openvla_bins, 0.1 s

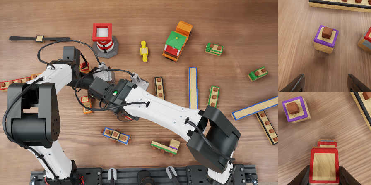R -26 47 826, 11 9 99, 89 44 -14, 31. L -102 -20 891, 77 17 62, 12 91 -39, 49. Camera 885, 1 -31 -95

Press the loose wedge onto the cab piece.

129 128 129 127 128 130 0 128 128 128 128 128 128 134
